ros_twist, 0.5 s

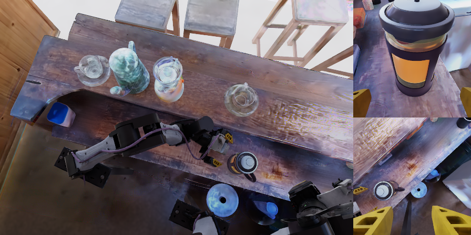R 202 -431 466, 40 -29 -87, -56 -83 2, 40. L 279 -240 111, -8 -92 -39, -100 8 3, 94. Camera 117 -99 1121, 21 9 -97, 40 -91 0

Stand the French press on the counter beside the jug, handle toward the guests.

right_twist: {linear: {x: -0.001, y: -0.001, z: 0.000}, angular: {x: 0.00, y: 0.00, z: 0.00}}
right_gripper: {position: 0.040}
left_twist: {linear: {x: 0.001, y: 0.000, z: 0.001}, angular: {x: -0.01, y: -0.01, z: 0.01}}
left_gripper: {position: 0.094}
